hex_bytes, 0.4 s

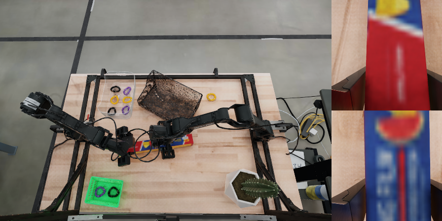R -39 1000 258, -34 94 -6, -15 1 99, 51. L -184 997 237, 52 85 7, 14 -1 -99, 51. Camera 1032, -2 91 41, 100 2 0

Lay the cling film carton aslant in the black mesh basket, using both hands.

9A48235607DA8328498789247A850A7DA7CD84C879
